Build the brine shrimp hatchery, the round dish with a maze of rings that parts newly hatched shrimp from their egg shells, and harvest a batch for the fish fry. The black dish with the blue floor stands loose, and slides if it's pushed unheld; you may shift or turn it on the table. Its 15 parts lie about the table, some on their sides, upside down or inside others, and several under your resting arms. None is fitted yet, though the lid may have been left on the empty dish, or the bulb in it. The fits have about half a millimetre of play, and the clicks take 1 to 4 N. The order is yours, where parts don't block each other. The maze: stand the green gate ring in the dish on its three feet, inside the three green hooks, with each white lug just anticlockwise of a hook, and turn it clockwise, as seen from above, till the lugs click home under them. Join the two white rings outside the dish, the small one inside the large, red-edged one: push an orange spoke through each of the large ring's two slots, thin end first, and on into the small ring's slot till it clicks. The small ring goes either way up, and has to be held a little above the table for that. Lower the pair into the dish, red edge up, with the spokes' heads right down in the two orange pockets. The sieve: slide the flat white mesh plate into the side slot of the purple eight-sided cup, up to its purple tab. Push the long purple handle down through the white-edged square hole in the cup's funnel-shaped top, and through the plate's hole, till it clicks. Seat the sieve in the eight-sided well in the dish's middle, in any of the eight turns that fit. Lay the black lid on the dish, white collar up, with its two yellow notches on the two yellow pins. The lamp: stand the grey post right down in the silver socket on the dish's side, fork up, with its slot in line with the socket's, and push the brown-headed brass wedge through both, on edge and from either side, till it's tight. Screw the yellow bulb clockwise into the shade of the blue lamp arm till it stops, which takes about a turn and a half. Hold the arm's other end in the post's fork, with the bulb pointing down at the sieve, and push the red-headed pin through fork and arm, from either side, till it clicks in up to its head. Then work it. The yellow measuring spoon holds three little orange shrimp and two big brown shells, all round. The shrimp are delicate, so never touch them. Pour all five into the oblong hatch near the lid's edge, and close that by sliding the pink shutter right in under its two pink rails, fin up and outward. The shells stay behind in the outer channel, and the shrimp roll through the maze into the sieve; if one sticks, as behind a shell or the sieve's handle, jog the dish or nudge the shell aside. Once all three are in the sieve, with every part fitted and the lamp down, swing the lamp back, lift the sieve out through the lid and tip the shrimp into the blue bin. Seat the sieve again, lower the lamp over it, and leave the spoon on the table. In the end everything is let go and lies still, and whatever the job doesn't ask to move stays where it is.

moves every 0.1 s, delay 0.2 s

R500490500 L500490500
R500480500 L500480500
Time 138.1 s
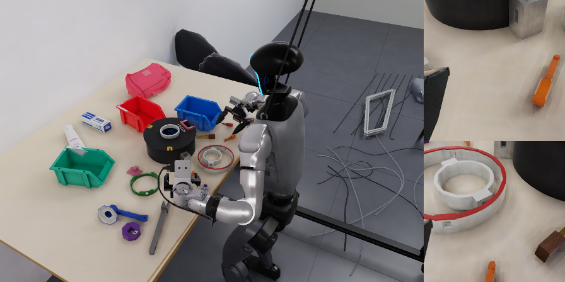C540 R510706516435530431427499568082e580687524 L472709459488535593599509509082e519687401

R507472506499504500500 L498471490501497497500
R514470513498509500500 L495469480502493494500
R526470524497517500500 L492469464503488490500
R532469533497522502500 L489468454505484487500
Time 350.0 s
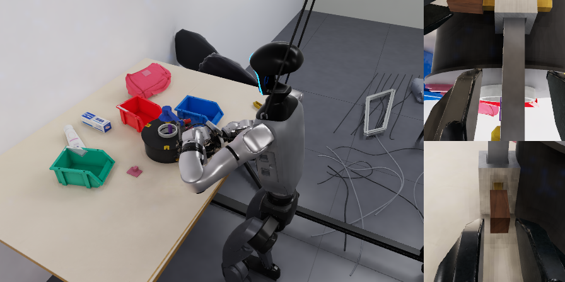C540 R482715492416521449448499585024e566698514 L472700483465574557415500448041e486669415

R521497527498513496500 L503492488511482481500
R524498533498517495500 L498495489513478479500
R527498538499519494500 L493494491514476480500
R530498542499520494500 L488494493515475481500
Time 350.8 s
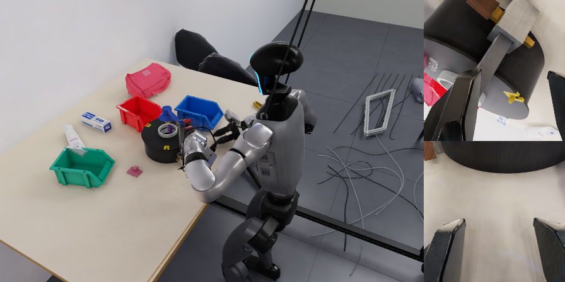C540 R501716514408533481482507598042e586692512 L475700474477577560454546424041e494666404

R530499536500518495500 L476495498517474484500
R532498536500519495500 L476496500518474484500
R533497537500519496500 L475497500518474484500
R535496537501519496500 L475498499518474485500
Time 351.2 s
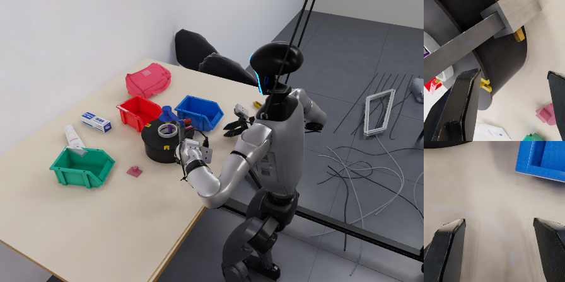C540 R511716525408539501505508600042e594687509 L470701473476571566490566426041e497669401

R538496537501520496500 L474498498517474485500
R541494537501521496500 L473499498518475485500
R543493538501522497500 L473499498518475485500e508523508
R548492539502523497500 L473501497518474486500e508524509
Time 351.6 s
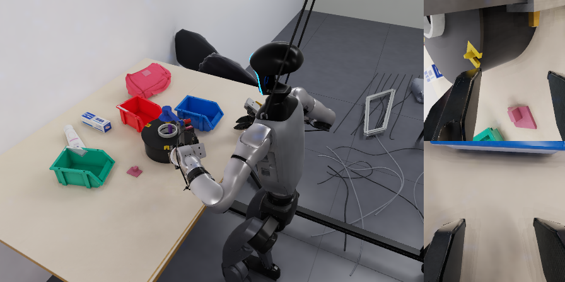C540 R524716538413545523528506596042e600683505 L464702474471563572525578443041e500675402

R552492540502524496500 L474501496517474486500
R556493540502525496500 L473501495517474486500
R557494538501525496500 L473501496518475486500
R555498533501523496500 L473501496517474486500
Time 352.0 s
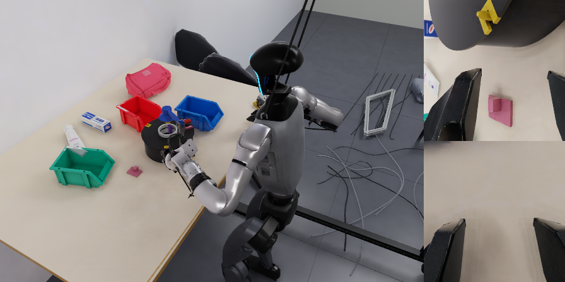C540 R539714550424547545553503585042e604679499 L457704474461553575555579472041e503684405

R552501529500521496500 L474501496517474486500
R542502522500516497500 L475502496517474486500
R534502516500513497500 L475504495517475486500
R522501509500508498500 L476504495517475486500
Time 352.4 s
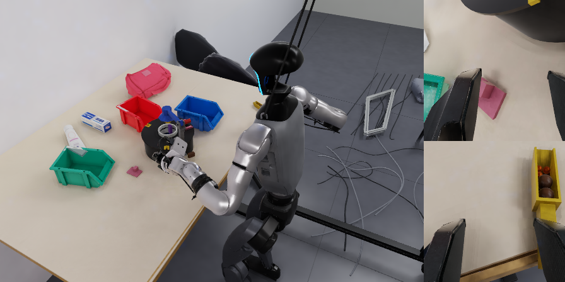C540 R555713560439549563572501569042e606677496 L450706475449546573572569508041e505691411

R515500505500505498500 L477504495517475485500
R510500503500503498500 L478504495516474485500
R509500502 L478504495516474484500
R509500502 L480505495516475484500
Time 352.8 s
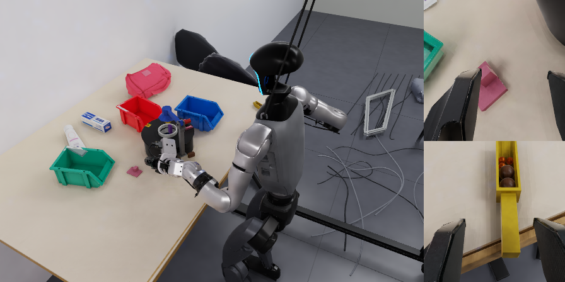C540 R560714563445549567577501563042e606677495 L443709475437542565576549543041e507696420

R508500502 L481506495515475484500
R506499502 L483505496515475483500
R504499501 L484505497515476483500
R502500500 L488504497512480486500
